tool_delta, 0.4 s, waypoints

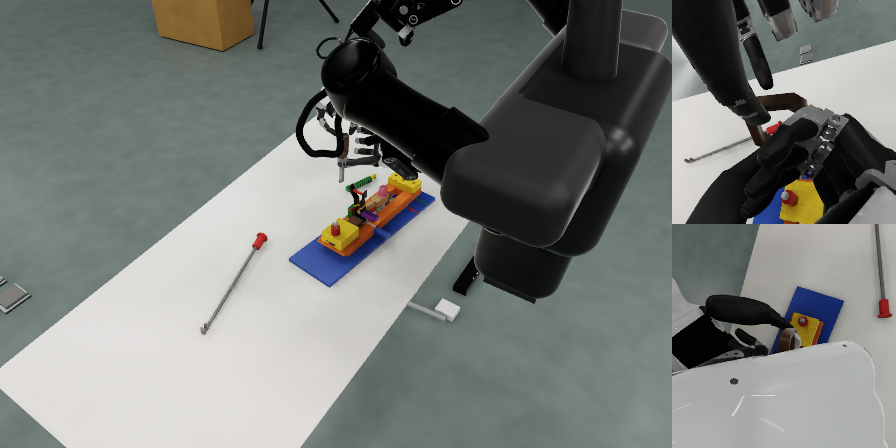R 12 565 946, 5 87 -50, -92 23 31, 27, tips -36 120 222, -31 164 205, -40 120 158, -60 125 150, -80 130 142. L 11 627 932, -83 54 16, 41 39 82, 22, tips 36 126 221, 32 164 207, 41 123 159, 61 128 151, 82 134 144. Camera 841, 0 65 76, 100 0 0

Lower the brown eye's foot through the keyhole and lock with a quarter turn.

R499502512500499499498t500500500l500500500 L500500499500501500478t500500500i500500500
